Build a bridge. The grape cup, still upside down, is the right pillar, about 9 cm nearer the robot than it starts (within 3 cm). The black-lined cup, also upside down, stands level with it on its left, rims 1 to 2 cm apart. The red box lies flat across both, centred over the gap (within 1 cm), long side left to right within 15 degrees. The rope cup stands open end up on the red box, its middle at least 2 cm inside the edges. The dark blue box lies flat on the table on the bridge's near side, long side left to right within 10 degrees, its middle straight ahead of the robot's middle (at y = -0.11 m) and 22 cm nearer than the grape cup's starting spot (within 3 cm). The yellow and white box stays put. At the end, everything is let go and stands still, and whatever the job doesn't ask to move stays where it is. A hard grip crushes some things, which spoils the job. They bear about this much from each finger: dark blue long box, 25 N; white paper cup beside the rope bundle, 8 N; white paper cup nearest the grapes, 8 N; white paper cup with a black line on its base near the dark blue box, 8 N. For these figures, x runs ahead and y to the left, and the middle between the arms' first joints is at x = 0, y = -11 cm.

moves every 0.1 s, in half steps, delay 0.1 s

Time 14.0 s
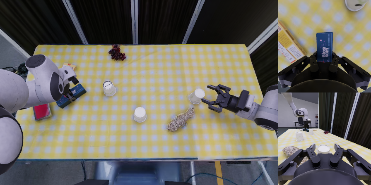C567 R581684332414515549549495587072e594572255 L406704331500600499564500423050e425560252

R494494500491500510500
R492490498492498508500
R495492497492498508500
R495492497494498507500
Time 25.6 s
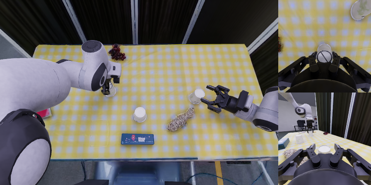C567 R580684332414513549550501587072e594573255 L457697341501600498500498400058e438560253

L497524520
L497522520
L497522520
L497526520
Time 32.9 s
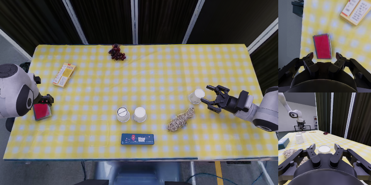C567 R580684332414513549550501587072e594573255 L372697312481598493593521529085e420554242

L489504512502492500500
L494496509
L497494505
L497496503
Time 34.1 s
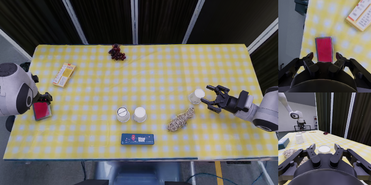C567 R580684332414513549550501587072e594573255 L369698314480598493592521534085e419556245

L499512506499494498500
L493524513499486498500
L493540513498488500500
L493552511498492500500
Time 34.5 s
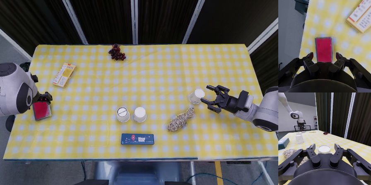C567 R580684332414513549550501587072e594573255 L369699315481598493591520537085e419557246

L496552507
L498548508
L496534509
L496524507
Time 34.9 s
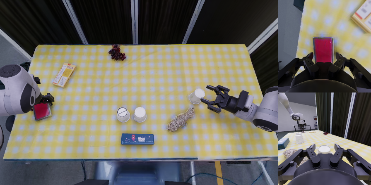C567 R580684332414513549550501587072e594573255 L369705314482598490590520539085e418560250

L493514504
L491508502
L487506501
L485506500504498499500
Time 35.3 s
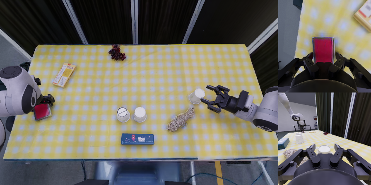C567 R580684332414513549550501587072e594573255 L368707314482598490590520539085e417561251

L485508500505500497500
L485508500505500495500
L485508500506502493500
L485510502508504492500
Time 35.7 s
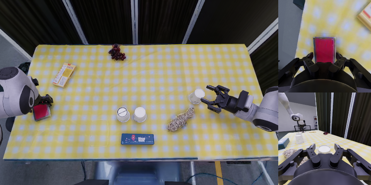C567 R580684332414513549550501587072e594573255 L367707313484598490589519541085e416561251

L485510502509504490500
L485512502509504488500
L487512501509504488500
L489512503509504488500
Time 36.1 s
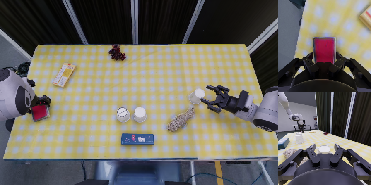C567 R580684332414513549550501587072e594573255 L365707312489599493590513542085e412561250

L491512504509504488500
L492512506509504488500
L492512506509504490500
L494510507509504490500
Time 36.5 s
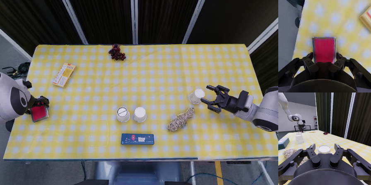C567 R580684332414513549550501587072e594573255 L364708312496600496591505542085e409561248

L494510507506504493500
L496510507505504495500
L496512507502504500500
L499514506
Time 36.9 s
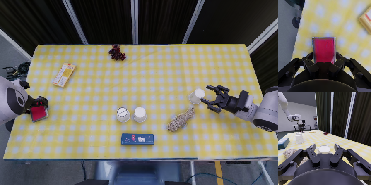C567 R580684332414513549550501587072e594573255 L364708312500600499591501542085e407561247

L499514506499504506500
L499514506498504508500
L499514506498504508494
L497512505499504506494
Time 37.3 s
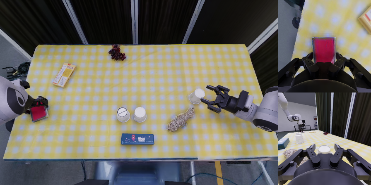C567 R580684332414513549550501587072e594573255 L364708312499600498591501542085e407561247

L497514503499502506495
L496516501
L496516501
L496514501
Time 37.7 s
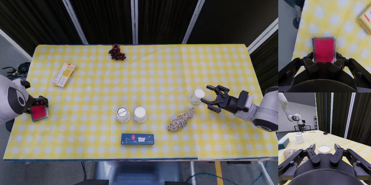C567 R580684332414513549550501587072e594573255 L364708312498600498591502541083e407561247

L496514501
L496514501
L496514501
L496514501
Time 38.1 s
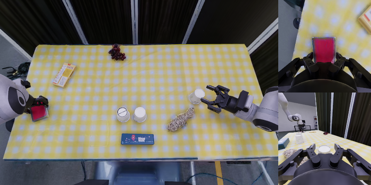C567 R580684332414513549550501587072e594573255 L364708313498600498591503541083e408561247

L496516501
L496516501
L500506500501502502490
L504498501501504502490
L529478499501518502490
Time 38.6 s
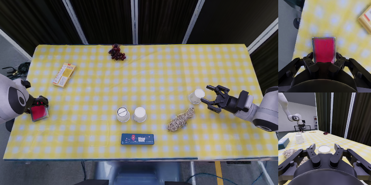C567 R580684332414512550550501587072e594573255 L364708313498600498591503541083e408561247

L556458498501530502490
L597434494500548500490
L629412488502562500490
L644398479502568500490
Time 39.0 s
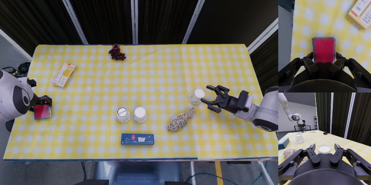C567 R580684332414512550550501587072e594573255 L371706314497600498596503528083e411559246

L646394469500570500490
L646392463500574500490
L644394461500576502490
L645400459500576502490
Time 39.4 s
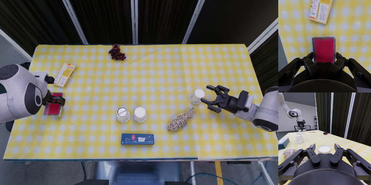C567 R580684332414512550550501587072e594573255 L393694315497600500600503493083e421551236

L649408458498576501490
L654426457498576501490
L657444460498576500490
L659464460498576500490
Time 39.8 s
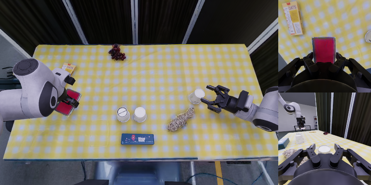C567 R580684332414512550550501587072e594573255 L413684314497600501592504461083e430546226

L659478460498576500490
L656488462498576500490
L656494464498576500490
L655496467500576500490
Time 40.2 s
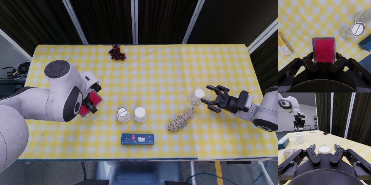C567 R580684332414512550550501587072e594573255 L441681311497600502567503426083e437545221

L652498471500576500490
L647502476500574500490
L643504483500572498490
L638510492500568498490
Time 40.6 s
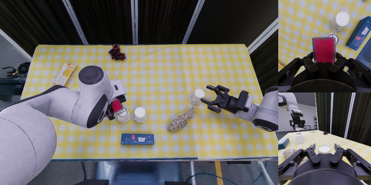C567 R580684332414512550550501587072e594573255 L466682307498600502535503407083e441545220

L635514497500568498490
L605522502500554500490
L580530504500542500490
L541530508500528500490
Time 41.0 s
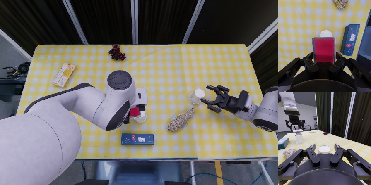C567 R580684332414512550550501587072e594573255 L486683305499600503506503400083e444546224

L514526510500516500490
L499516510500510500490
L496506509500508500490
L494498509502506500490
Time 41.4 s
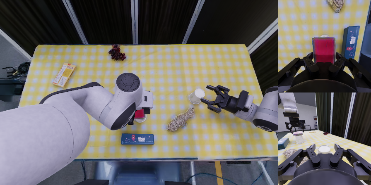C567 R580684332414512550550501587072e594573255 L490687305499600502499502400083e445548230

L492496508
L490496508
L490496508
L490496506
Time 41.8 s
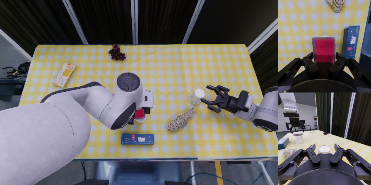C567 R580684332414512550550501587072e594573255 L490688305500600502498502400083e445548230

L493496504
L495496503
hold
hold
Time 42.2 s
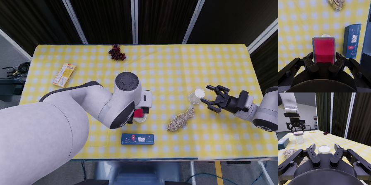C567 R580684332414512550550501587072e594573255 L489687306500600503497503400083e444548230

hold
hold
hold
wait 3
L499500496
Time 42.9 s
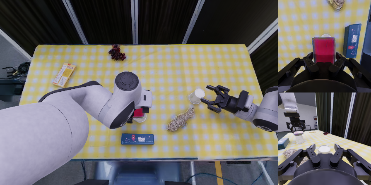C567 R580684332414512550550501587072e594573255 L489687307499600503497503400083e444548230

L499502496
L499502496
L499502496
L499502496
L499502496
L501502496
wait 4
L502502499
L502506499
L500508500
L500510500
L501510502500498498514
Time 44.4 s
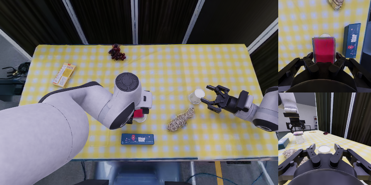C567 R580684332414512550550501587072e594573255 L489687306499600503496503400083e444548230

L501508502
L503506505
L503506505
L503504505
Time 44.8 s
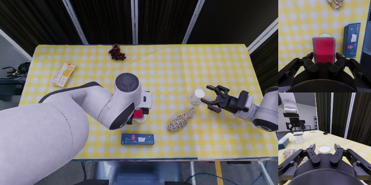C567 R580684332414512550550501587072e594573255 L489688306499600503496503400085e444548230

L501502502
L501496502
L502488500
L492466500
L482446499
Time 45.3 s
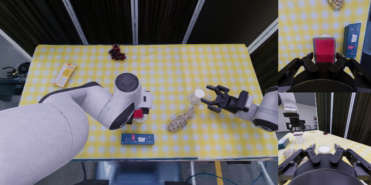C567 R580684332414512550550501587072e594573255 L489687306499600503496503400085e444548229

L451426498
L421412494
L385410491496502501500
L361410487496502501500
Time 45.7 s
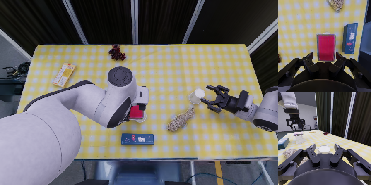C567 R580684332414512550550501587072e594573255 L484679308500600504498504400085e444545222

L351414485494502500500
L350416482494502500500
L364422482494502499500
L381428482495504497500
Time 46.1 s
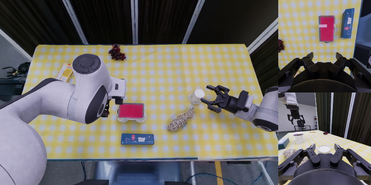C567 R580684332414512550550501587072e594573255 L462667308498600503498502400085e441543208

L414444480495504497500
L441460481495504495500
L471476482495504495500
L490488483495504495500
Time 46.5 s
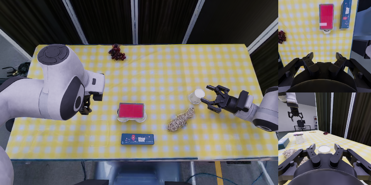C567 R580684332414512550550501587072e594573255 L447659308498600502498502400085e440543201

L500496485495504495500
L503498486495502495500
L503498486495502495500
L503496486495502495500
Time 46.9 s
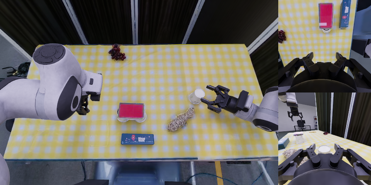C567 R580684332414512550550501587072e594573255 L446658308498600502498502400085e440543200

L502496490
L500494494
L499496498
hold
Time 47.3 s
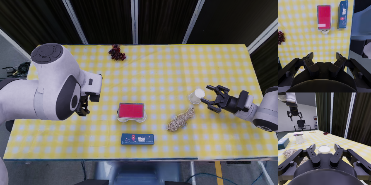C567 R580684332414512550550501587072e595573255 L447658306500600500497500400085e440543199

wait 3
R498504501
R495508505
R490512506
R490512506
R490514508
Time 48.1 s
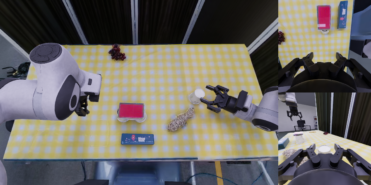C567 R580685332414512549550501587072e595574256 L447657306500600500497500400085e440543199

R490516508
R489516510
R490514508
R490514508
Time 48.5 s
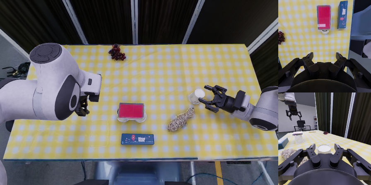C567 R578687333414512550550502587072e595575257 L447657306500600500497500400085e440543199

R488516507
R487516509
R490514508
R490516508
